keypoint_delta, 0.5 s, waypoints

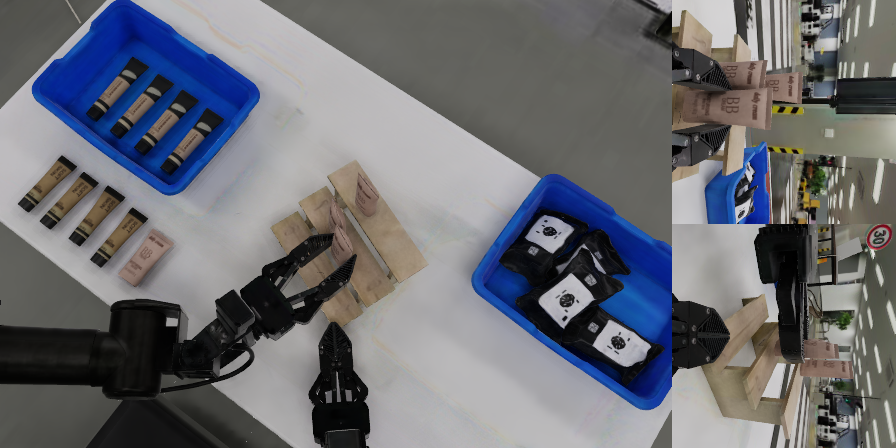R 2 970 130, -7 19 98, 100 0 7, 0. L 12 902 239, 77 7 63, 64 0 -77, 35. Camera 1027, 0 96 30, 100 0 0

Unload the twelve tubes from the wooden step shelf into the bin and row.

R500506498499505498499505498 L416453502454621490456625473
